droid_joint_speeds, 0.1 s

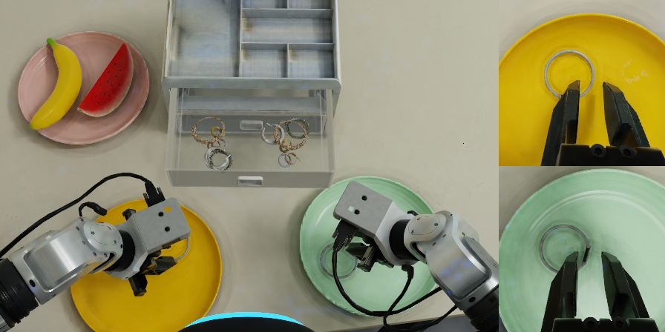R joints -24 -62 30 -19 30 56 42, 264 -134 35, 24 45 -86, 88 -48 0, 20. L joints -43 70 -55 -26 -53 51 -22, 242 114 35, 22 -45 -87, -90 -44 0, 21. Camera -1 -2 874, 41 1 -91, 2 -100 0

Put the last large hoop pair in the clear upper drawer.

[-0.01, 0.00, 0.00, 0.00, 0.00, 0.00, 0.00, 0.74, 0.01, -0.02, 0.01, 0.00, 0.01, 0.02, 0.00, 0.74]
